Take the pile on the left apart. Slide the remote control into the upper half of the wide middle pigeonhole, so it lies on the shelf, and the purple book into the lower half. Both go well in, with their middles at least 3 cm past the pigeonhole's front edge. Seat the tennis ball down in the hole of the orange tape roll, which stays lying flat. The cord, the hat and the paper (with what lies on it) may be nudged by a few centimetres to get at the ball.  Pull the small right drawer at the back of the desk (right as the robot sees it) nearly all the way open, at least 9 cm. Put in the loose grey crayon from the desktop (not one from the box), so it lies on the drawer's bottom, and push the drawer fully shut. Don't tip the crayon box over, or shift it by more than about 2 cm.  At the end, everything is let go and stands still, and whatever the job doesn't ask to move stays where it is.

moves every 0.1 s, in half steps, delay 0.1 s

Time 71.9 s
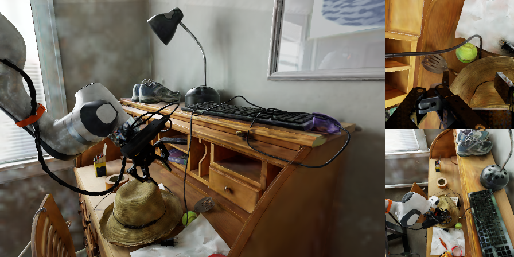C513 R476578404554582518442552437059e373468325

R508556527480472497509
R522562524487482499507
R539574524494490500507
R550582524496496501507
R553576521498498501506
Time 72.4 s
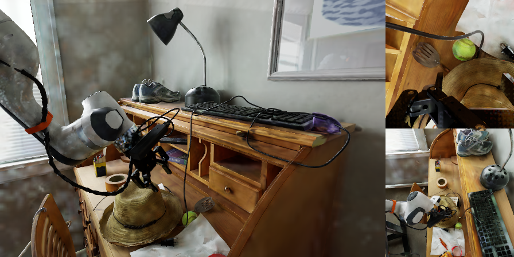C513 R478586407553583516452545424074e378472328

R555580520499498503500
R555584522499498503500
R551576522
R546574521500500504500
R539566519
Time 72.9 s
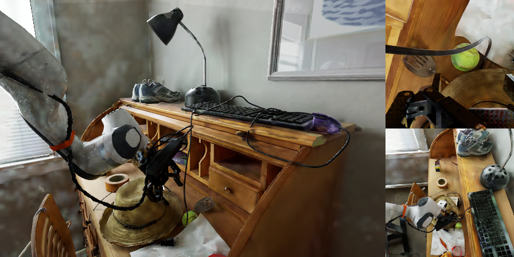C513 R487599409550585515451542424077e388482332

R533558520500500504500
R526548518
R516532515
R510526515501498504500
R507524514
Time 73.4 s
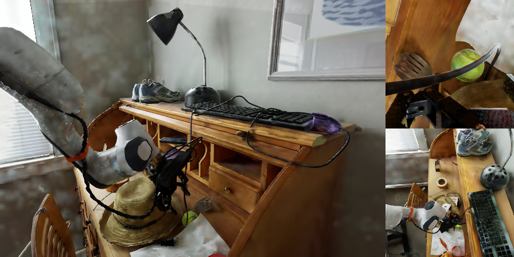C513 R493608410549586513450540424077e394490334

R507522512
R506524511
R506524511501500504500
R506524511
R504522511
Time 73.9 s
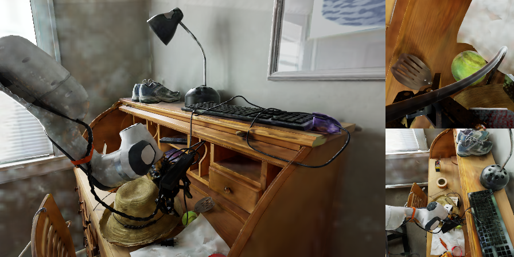C513 R494611411548587513449539423077e396493335

R502516510
R499512509
R496508508
R494506507
R494506507
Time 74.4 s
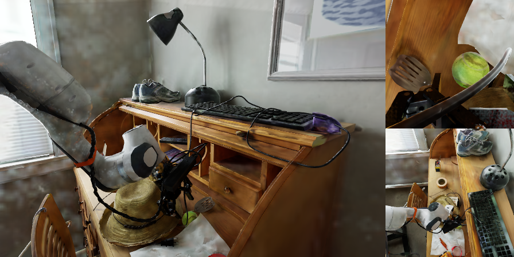C513 R496613411547587512449539423077e397496336

R494506507
R494504507
R497504503
hold
hold
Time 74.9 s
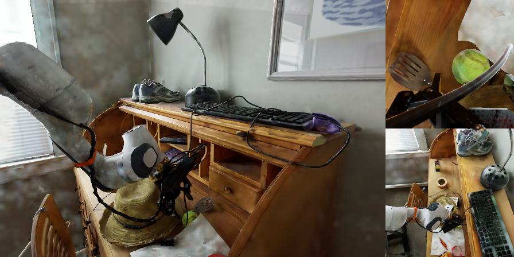C513 R495614412547587513449539423077e398496336

hold
hold
hold
hold
R506516504
R515532505
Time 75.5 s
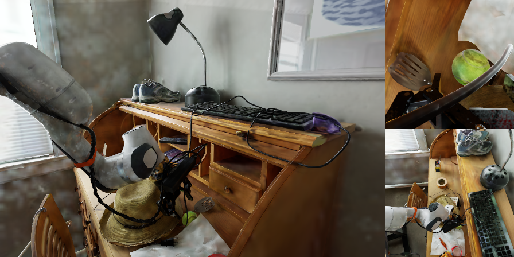C513 R495614412547587513449539424077e398496336

R515530505
R519536506
R522534507
R524532506
R521526505
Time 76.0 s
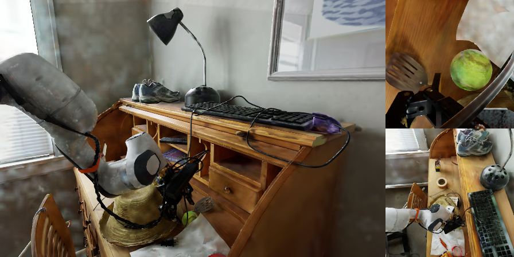C513 R496619413546588514448539424077e400501337

R519522506
R518520504
R518518504
R517518504
R517518504
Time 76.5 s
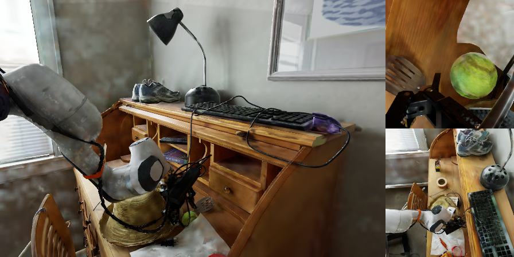C513 R498624414545588514448539424077e402505337

R514514503
R511508502
R509504501
R508502499
R506502500
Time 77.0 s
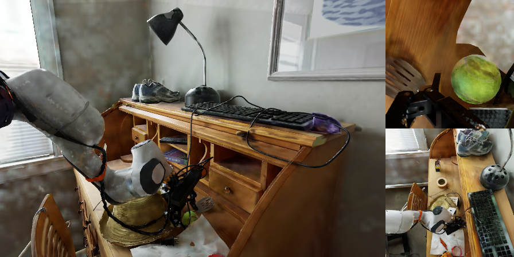C513 R499625414546588514448539424077e403507338

R506502500
R504502500
hold
hold
hold
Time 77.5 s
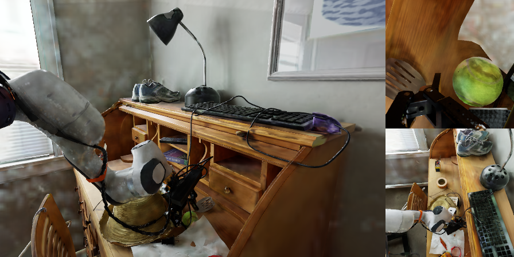C513 R500625414547587514449539423077e402508339

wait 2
R495490498
R490482495
R485474495
R480466492
R479468491
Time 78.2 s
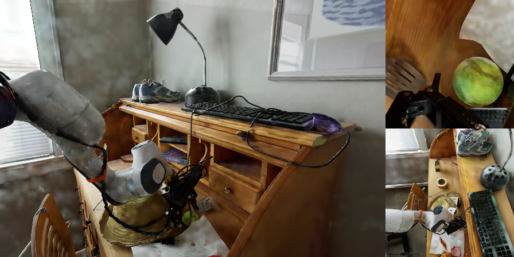C513 R501625415547587514450540423077e402508339

R479472489
R477478489499502503489
R476480488500502504489
R476482488500502504491
R476482488
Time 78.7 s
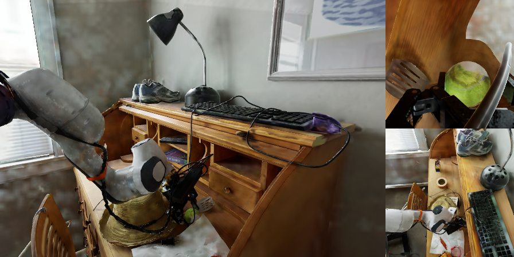C513 R501623415548587515450540424066e402507339

R476486488
R476492488
R481500488
R488506492
R494508496
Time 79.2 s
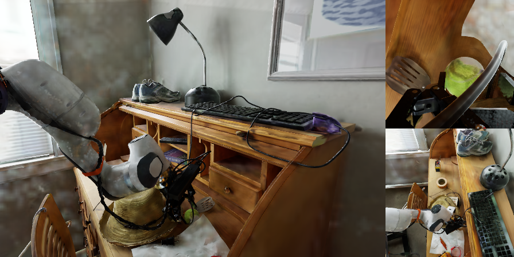C513 R498620414547587514449540423066e401503338

R500506500
R503504503
R506502504
R506502504
R506502504
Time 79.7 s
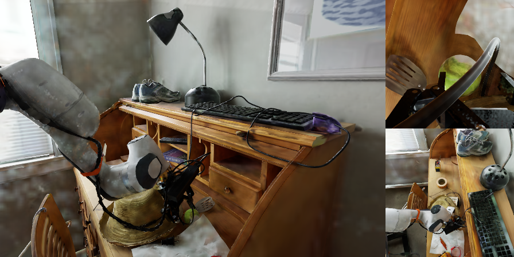C513 R497621413546588514448539424066e401502337

R508502504
R508500504
R508500504
R508502504
R506502504
R503504503
R503504503
R501506504
R501506504
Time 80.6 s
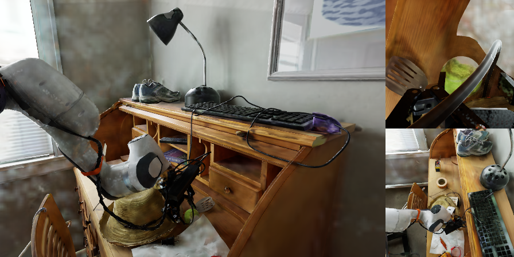C513 R498621413546588514448539424066e401502337

R501504504
hold
hold
hold
hold
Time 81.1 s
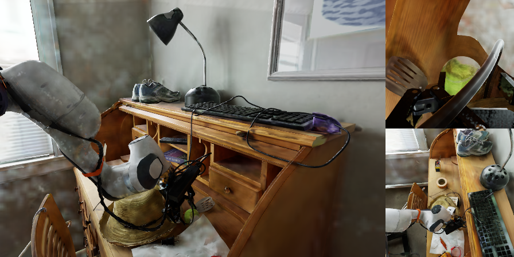C513 R498621414546588514448539424066e401503338

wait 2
R502500512
R504500522
R505502524
R508510521
R509516514
R512520508
R513522506
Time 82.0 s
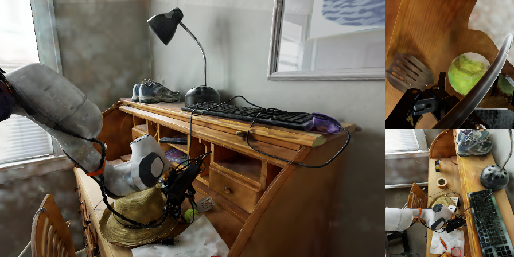C513 R499622417546587514449539424066e401505339

R513522506
R513522506
R510518505
R508514504
R505512502
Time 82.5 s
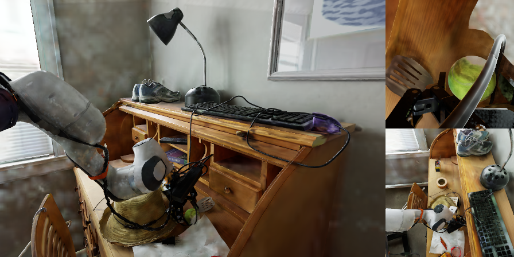C513 R501625417546587514449540424066e403509339

R503510503
R503504503
hold
hold
hold
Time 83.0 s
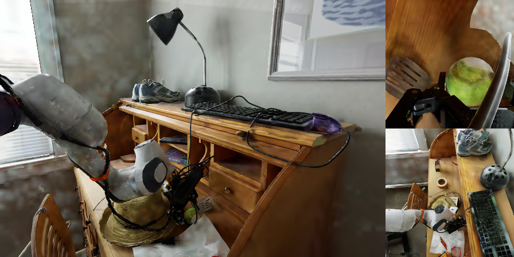C513 R501626418546588514449539424066e403510340

hold
hold
hold
hold
R502504499499500498474
R503506503499500498474
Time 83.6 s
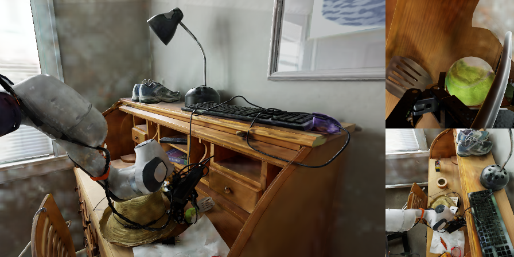C513 R501626418546588514449539424065e403510340

R503506501499500498476
R502508499498500501481
R501510497500500500481
R501510497500500500481
R492492495
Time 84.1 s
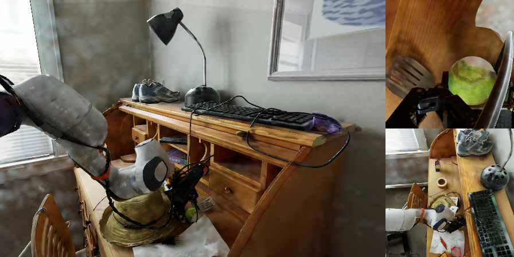C513 R502625419546588514449539424059e403510340

R481474490
R472456487
R461436482
R454424479
R449418477
R453436477
R457454477
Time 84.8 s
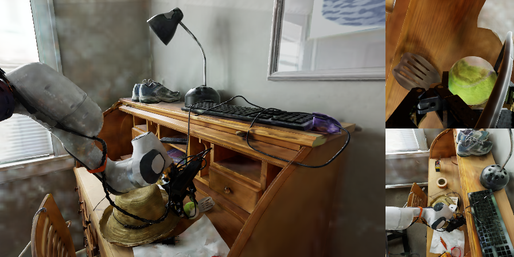C513 R500618418547587514450540423059e401505339

R464472479
R469482480
R474484482
R477482483
R479482484
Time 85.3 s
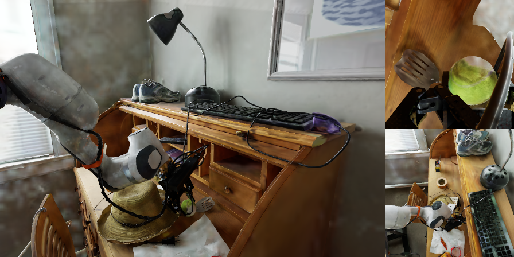C513 R497615418547587514450539423059e399501339

R480488486
R483498489
R487506494
R492510501
R498508505
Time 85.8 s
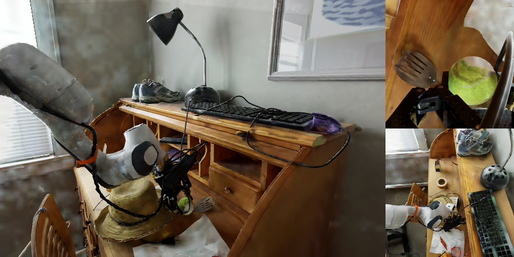C513 R495613415546588513448539424059e397496337

R503506507
R507502506
R508502505
R508502505
R508502504
R508502504
R508502504
R508502505
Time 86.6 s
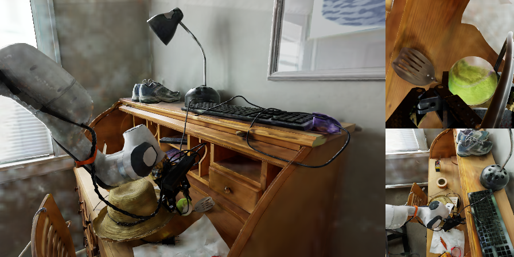C513 R494613415546588514449539424059e397496337

R508502505
R506504504
R503506503
R501504502
hold
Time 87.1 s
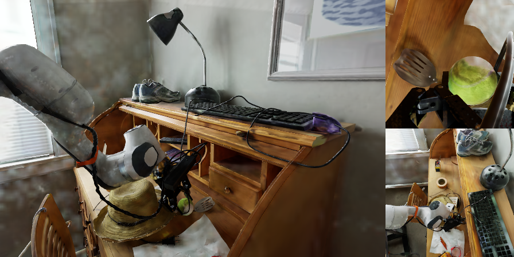C513 R495613416546587514449539424059e398497337

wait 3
R501514491
R504526482
R507540474
R509548467
R510552469
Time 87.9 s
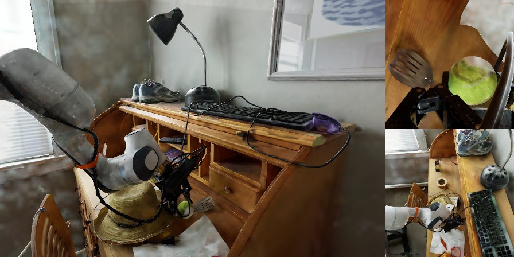C513 R495617414546588514449539423059e399499337

R509550473
R506542483
R505536490
R504522494
R504514494
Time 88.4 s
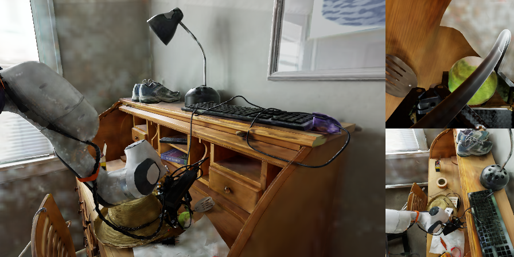C513 R495625411545588515449539424059e401503337

R504508494
R504508494
R502508493497502499514
R501510491497500499510
R499508492497500499510
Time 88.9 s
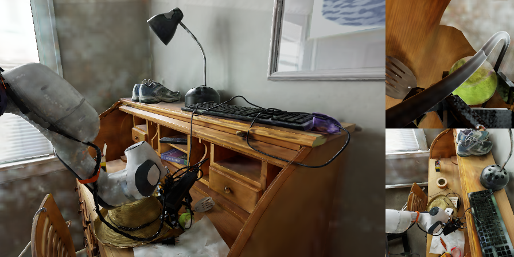C513 R496625411546588515449540424062e401503337

R498506494
R493492498
R489482498
R486474497
R483466494
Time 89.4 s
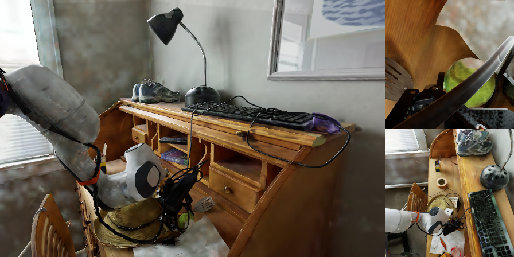C513 R496627410546587514449539423068e401504338

R482468492
R481470490
R481476488
R478480487
R478482487
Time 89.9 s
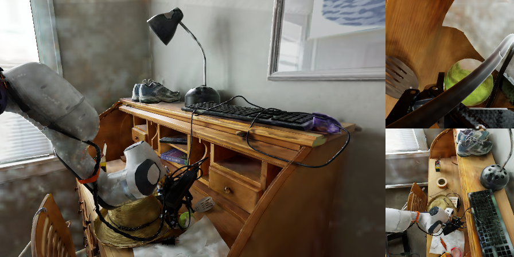C513 R496625411547587515450540424068e400503338

R478482487
R481484488
R483490489
R488498492
R495504493
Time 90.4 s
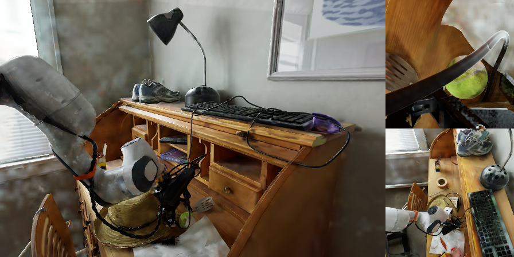C513 R494622410547587514450540423068e399500338

R500506496
R504506499
R505504502
R506502504
R504502505
R504502505
R504502505
R504502505
R504502505
R504502505
R504500511
R504500518
R506502521
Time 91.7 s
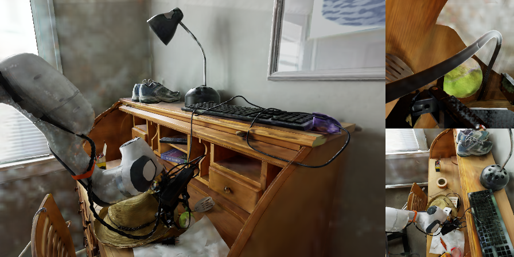C513 R493622409547587514449539423068e399499337

R505504524
R509506524
R512508526
R515510522
R515510522501502502495
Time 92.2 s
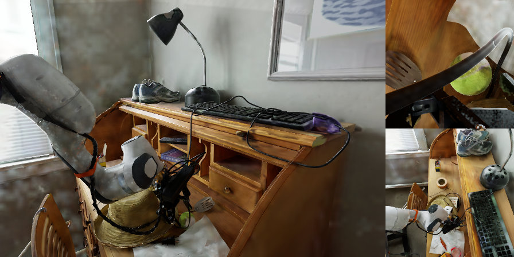C513 R494621412547587514450540423068e399500338

R514510520499500503495
R514510520
R514510520
R511510517
R507510514
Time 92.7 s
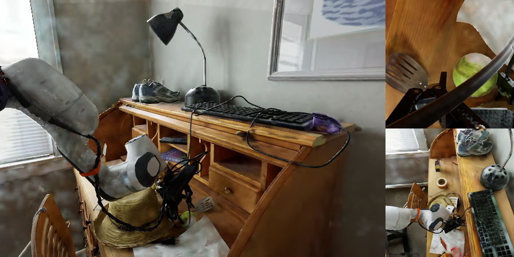C513 R496621414547587513449540424063e400502339

R505510509
R503510507
R503508507
R502508506
R502508506
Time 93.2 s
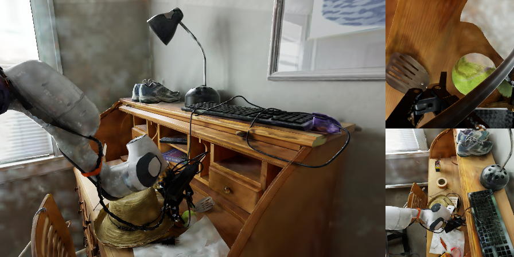C513 R497621415547587513449539424063e400503339

R501506504
hold
hold
hold
hold
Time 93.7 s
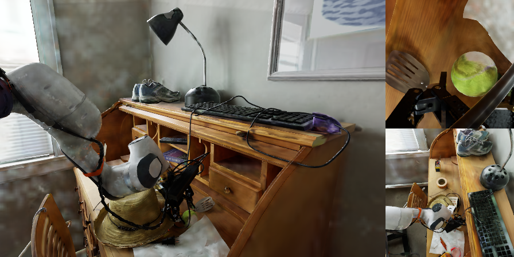C513 R497622416546588513449539423063e400504340

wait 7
R502504499
R504510499
R506514500
R508518499
R513520501
R513520501
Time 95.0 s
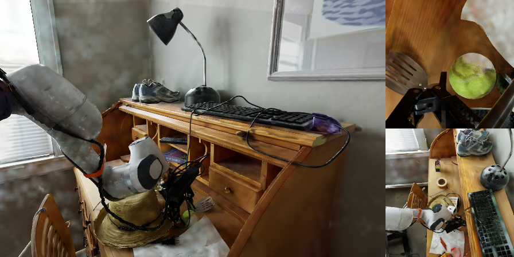C513 R498624415546588513449538423063e401505339

R512516504
R510510505
R508506505
R508502504
R506502504
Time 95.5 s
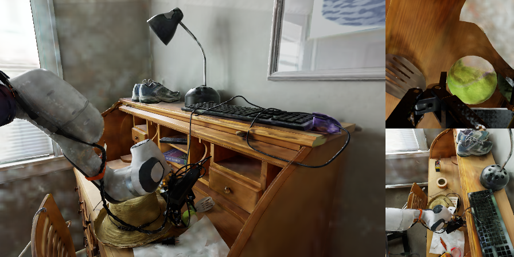C513 R499625415546588513449538423063e402507340

R506502504
R503504503
R503504503
hold
hold
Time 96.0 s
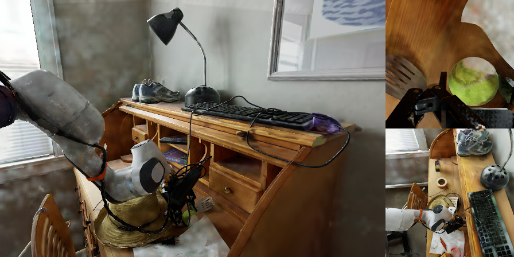C513 R499626415546588513449539423063e402508340

hold
hold
hold
R499500503502500499477
R499504503502500499477
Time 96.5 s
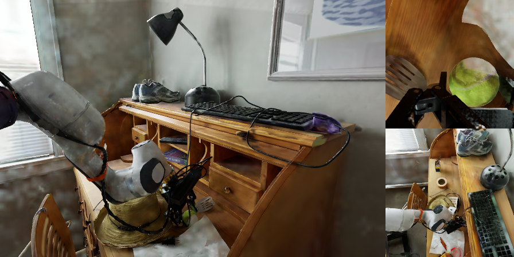C513 R499626415546588513449539423062e402508340

R499504503502500499479
R501504502500500500481
R501504502500500500481
R501504502500500500481
R489482498
R476460494
R464434490
R451412482
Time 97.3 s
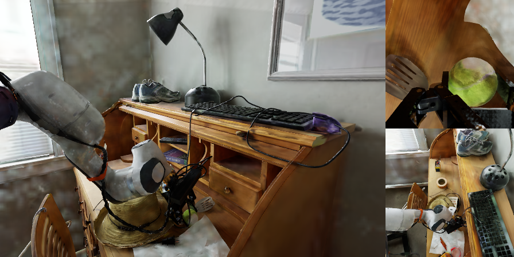C513 R499625416546587514449539423059e401507340

R435392475501500497490
R423380465500502496490
R412374460502504493490
R406372454501504491490
R398372455499504492490
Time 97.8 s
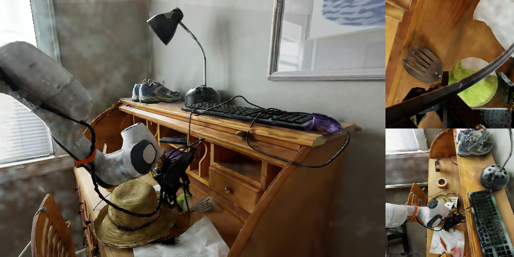C513 R493608417549586517452542423059e395494337

R394376456500504494490
R388380463
R385384466
R385404479495504504490
R385424490495506508490
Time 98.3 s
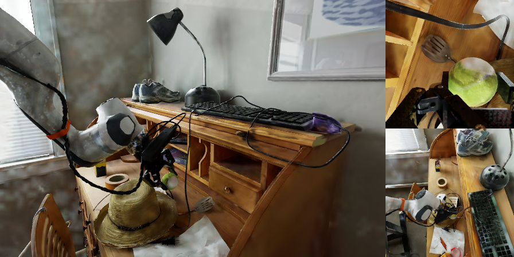C513 R480587418552583519454546424059e382477334

R397446494493504509490
R405470508491504510490
R413486518490502512490
R421496523490502512490
R425500532490502512490
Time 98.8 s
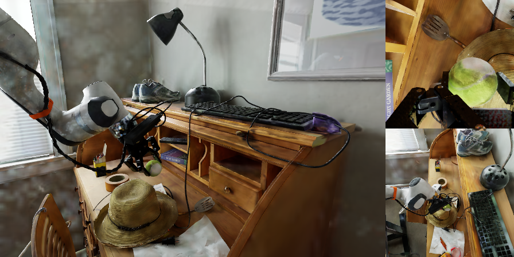C513 R464580424547587517450542424059e373470332

R429498539490502512490
R440496540490502512490
R441498548490500512490
R441502554490500514490
R449506551492500514490
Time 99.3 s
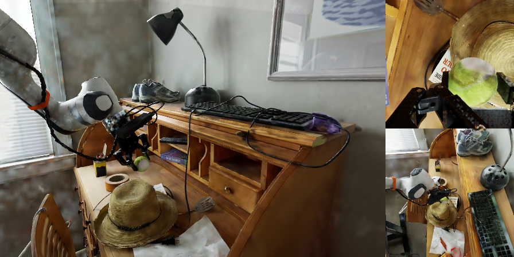C513 R451579434539591514447535423059e371470335

R446510556492502514490
R446510561492502514490
R451508557492502514490
R448508560492502514490
R447508563490502514490
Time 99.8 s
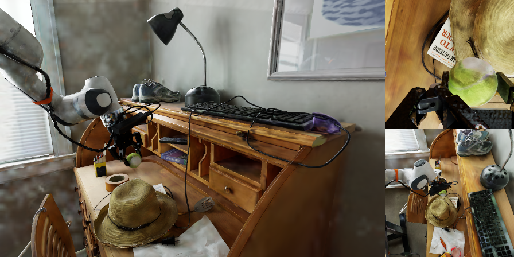C513 R440581446531594511444528422059e372474340

R451506557492502514490
R448510562492502514490
R447512563492502514490
R451512559492502512490
R450520561492502514490
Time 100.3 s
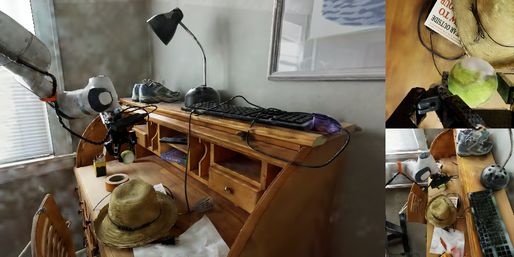C513 R429582457522597509442520421059e374479347

R451528563492502514490
R455530557493504511490
R458540558493504511490
R458546558493506511490
R462546553495506508490
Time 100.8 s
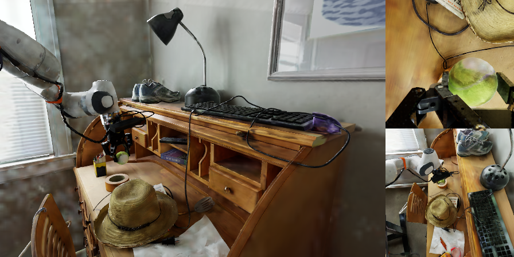C513 R419588469515599506442514419059e375488356

R464552552495506508490
R463558550495506508490
R469554544494506507490
R473554542496506506490
R478550538495506504490
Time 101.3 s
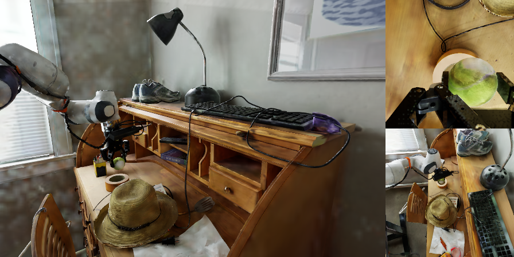C513 R411599478508600504442508419059e375499364

R483542534494506502490
R487534528496506501490
R493522522496506500490
R496516517496506500490
R499510513495506498490
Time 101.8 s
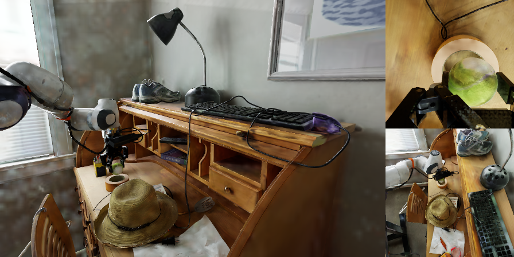C513 R406608483505600504441506419059e375509370

R498508511495506498490
R499508509497506497490
R499508509497504497490
R498508507497504497490
R500506506497504497490
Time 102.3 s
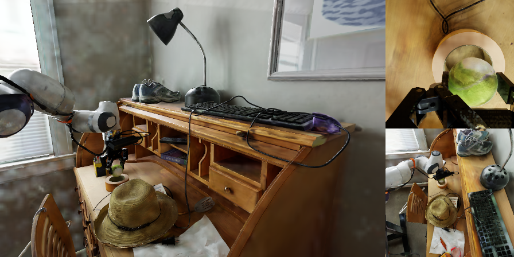C513 R405611486503600503441505419059e374513372

R501500504495504498490
R504496500494504496490
R506492500496504495490
R506492498496504495490
R507492497496504495490
